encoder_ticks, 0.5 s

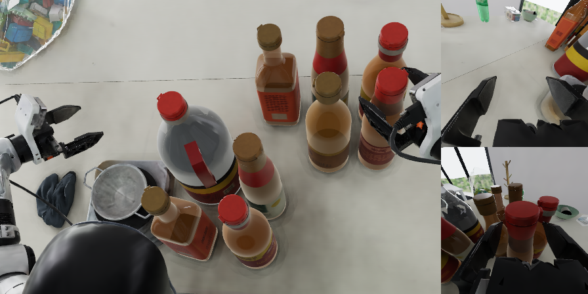R joints -24 -69 -12 7 57 31 49, 356 -235 216, 75 63 -18, 64 -77 -1, 66. L joints -29 53 10 33 -24 24 -71, 351 262 84, 65 -65 -41, -63 -75 19, 82. Camera 8 -181 840, 37 23 -90, 13 -97 -19
1776,1261,1913,2124,2698,2395,2603,66,1712,2654,2156,2425,1771,2317,1242,82

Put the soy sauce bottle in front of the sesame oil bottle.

1740,1233,1909,2142,2716,2421,2623,66,1712,2654,2156,2425,1771,2317,1242,82
